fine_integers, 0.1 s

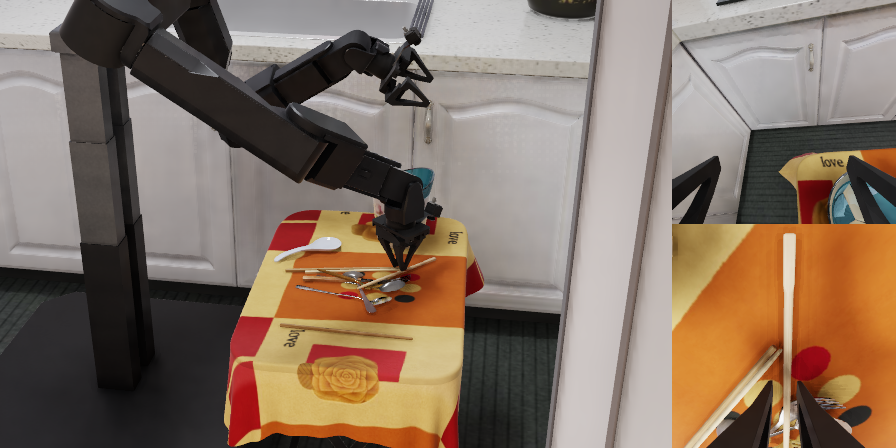R 590 18 31, 1 1 -100, 76 -65 0, 18. L 608 277 305, 85 11 -51, 2 -98 -18, 99. Base. Camera 756 -1800 1052, -14 88 -46, 99 16 0
58986,1812,3113,-28456,-13207,-140,1825,60839,27665,30509,-25934,1082,-14588,9932,0,0,0

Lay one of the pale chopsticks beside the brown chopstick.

59118,1796,2937,-28413,-13260,-214,1893,60842,27671,30496,-25932,1070,-14599,9932,0,0,-3
